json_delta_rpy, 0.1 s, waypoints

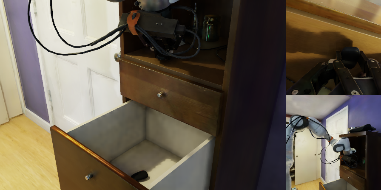R 624 -14 242, 38 16 -91, -39 92 0, 32. Camera 28 -562 512, 61 65 -45, 73 -69 0

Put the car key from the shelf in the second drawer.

{"arm": {"position": {"x": -21.6, "y": -7.2, "z": 20.8}, "rotation": {"roll": 0.0, "pitch": -0.3, "yaw": 0.0}, "grip": 0.00}}
